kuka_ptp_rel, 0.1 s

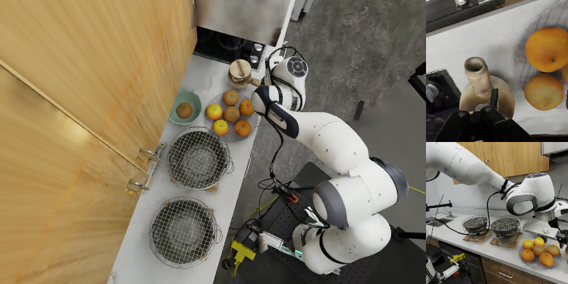R joints -22 12 -10 -119 16 145 -48, 560 -324 355, 28 -4 -96, -8 100 -6, 71. Camera 353 220 1510, 18 -20 -96, -76 -65 0

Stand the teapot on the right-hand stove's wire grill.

PTP_REL {A1 -1.45, A2 1.51, A3 0.78, A4 1.68, A5 1.70, A6 -0.44, A7 -2.53}
GRIP(70.3)
